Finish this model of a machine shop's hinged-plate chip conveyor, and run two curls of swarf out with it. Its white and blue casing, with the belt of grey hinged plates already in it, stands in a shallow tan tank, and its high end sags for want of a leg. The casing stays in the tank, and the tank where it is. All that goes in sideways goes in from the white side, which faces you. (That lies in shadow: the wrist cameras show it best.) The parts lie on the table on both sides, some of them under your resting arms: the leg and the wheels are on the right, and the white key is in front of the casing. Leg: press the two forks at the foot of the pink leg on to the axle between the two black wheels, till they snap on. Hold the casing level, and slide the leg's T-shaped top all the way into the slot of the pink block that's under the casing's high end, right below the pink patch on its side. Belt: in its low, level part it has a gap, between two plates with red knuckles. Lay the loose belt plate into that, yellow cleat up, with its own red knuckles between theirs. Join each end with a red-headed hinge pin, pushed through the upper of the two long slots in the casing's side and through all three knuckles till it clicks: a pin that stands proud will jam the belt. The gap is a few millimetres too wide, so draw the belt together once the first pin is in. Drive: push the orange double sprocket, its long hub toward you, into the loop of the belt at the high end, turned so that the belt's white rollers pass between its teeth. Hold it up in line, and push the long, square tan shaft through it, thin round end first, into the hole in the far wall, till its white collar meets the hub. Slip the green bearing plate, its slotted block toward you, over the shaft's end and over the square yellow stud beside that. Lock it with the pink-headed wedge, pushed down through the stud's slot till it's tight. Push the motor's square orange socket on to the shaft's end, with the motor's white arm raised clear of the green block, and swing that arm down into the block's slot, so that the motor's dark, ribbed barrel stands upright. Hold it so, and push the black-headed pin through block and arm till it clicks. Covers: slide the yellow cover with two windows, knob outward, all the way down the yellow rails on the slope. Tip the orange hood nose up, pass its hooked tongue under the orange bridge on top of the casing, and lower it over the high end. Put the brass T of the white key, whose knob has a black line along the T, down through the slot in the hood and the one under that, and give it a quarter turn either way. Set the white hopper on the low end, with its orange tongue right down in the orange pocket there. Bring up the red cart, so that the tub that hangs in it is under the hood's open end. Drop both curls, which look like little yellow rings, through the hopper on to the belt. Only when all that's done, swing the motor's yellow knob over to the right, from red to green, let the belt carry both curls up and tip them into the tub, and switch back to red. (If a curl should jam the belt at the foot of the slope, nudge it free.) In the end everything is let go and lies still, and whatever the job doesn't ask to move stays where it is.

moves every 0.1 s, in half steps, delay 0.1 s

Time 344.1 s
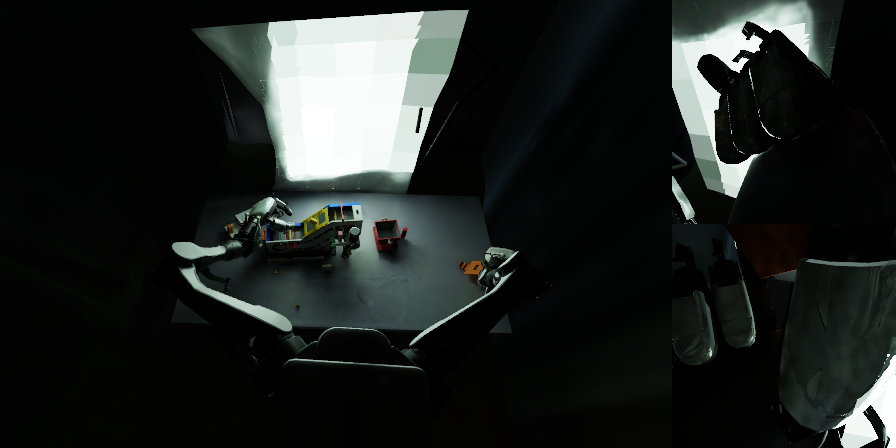C558 R649793383491599508436500423069 L464763421589540520477501597034

L463508508494490508500
L464508506495490507500
L449514506494488513500
L437520510492486514500
